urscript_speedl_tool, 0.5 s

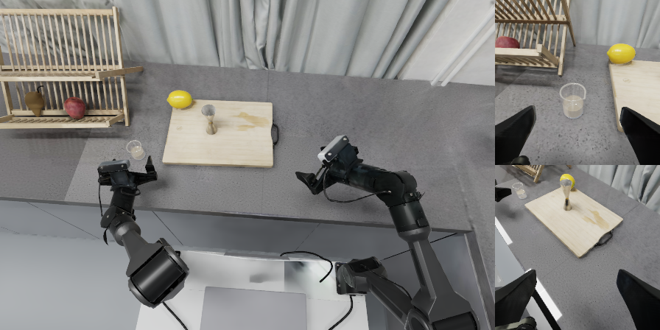R 182 648 341, -54 63 55, 72 1 70, 98. L -342 782 409, -12 33 93, 99 2 12, 99. Camera 872, 2 89 46, 100 -2 0

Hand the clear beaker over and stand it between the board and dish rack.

speedl(in_tool([0.000, 0.000, 0.000, 0.00, 0.00, 0.00]), a=5) # right
rq_move(0) # right
speedl(in_tool([0.000, -0.001, -0.001, 0.00, 0.00, 0.00]), a=5) # left
rq_move(1) # left
